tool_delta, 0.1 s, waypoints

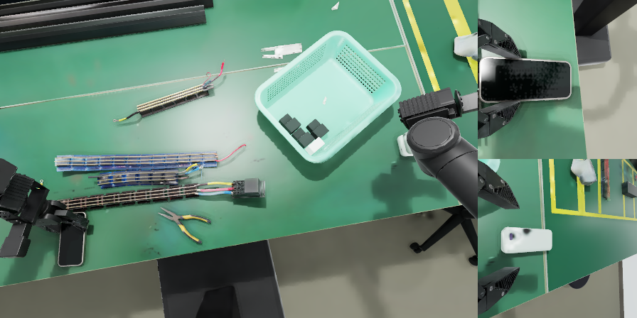R 550 642 211, 66 74 7, 11 0 -99, 98. L -519 799 -60, 2 92 -39, -100 0 -5, 78. Camera 808, 0 98 20, 100 0 0

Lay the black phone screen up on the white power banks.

R500500501499500501499 L508490482500500499458
